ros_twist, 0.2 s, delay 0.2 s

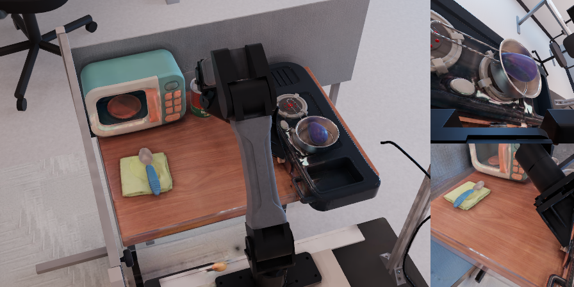R 282 -129 33, -38 -80 -47, -75 -4 66, 36. Camera -486 266 999, 64 -21 -74, -31 -95 0

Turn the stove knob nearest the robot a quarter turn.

twist: {linear: {x: -0.001, y: -0.001, z: -0.002}, angular: {x: 0.00, y: 0.00, z: 0.00}}
gripper: {position: 0.036}
